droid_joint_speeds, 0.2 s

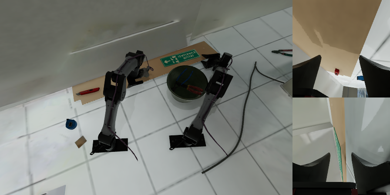R joints -32 152 114 9 -40 69, 608 -459 38, 91 18 -38, -37 -8 -92, 50. L joints -22 135 115 -71 -13 50, 426 125 49, 7 21 -98, -95 -29 -13, 87. Camera -173 11 945, 46 -1 -89, -6 -100 -2

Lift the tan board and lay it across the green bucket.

[0.06, 0.11, 0.22, -0.07, 0.05, 0.04, 0.44, -0.01, -0.04, -0.09, 0.06, -0.01, 0.00, 0.00]
